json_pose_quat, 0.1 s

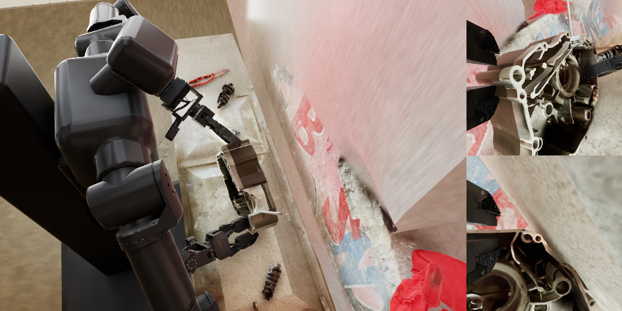R 281 -174 59, 94 22 -26, -2 80 60, 18. L 296 52 235, 60 -63 -49, 2 63 -78, 27. Camera 96 -525 1048, 18 54 -82, 95 -32 0
{"right": {"position": [0.281, -0.174, 0.059], "rotation": [0.545, 0.174, 0.776, 0.265], "gripper": 0.018}, "left": {"position": [0.296, 0.052, 0.235], "rotation": [0.291, -0.130, 0.854, -0.412], "gripper": 0.027}}

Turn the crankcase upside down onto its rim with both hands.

{"right": {"rotation": [0.546, 0.173, 0.776, 0.265], "gripper": 0.000}, "left": {"position": [0.297, 0.054, 0.232], "rotation": [0.213, -0.096, 0.881, -0.412], "gripper": 0.037}}
